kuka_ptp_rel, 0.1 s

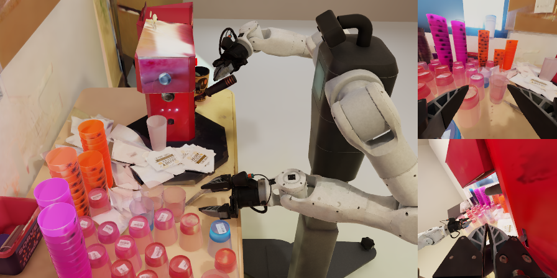R joints -128 -36 133 -117 64 34 54, 347 -247 298, 51 82 -24, 74 -57 -36, 0. L joints 127 -67 -75 -127 -15 4 23, 370 162 133, 98 -6 -21, -5 -100 6, 79. Camera 325 980 965, 3 -80 -60, -100 -4 0

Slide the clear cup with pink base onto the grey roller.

L: PTP_REL {A1 -2.93, A2 1.59, A3 4.44, A4 1.73, A5 0.96, A6 -0.68, A7 2.53}
L: GRIP(79.6)
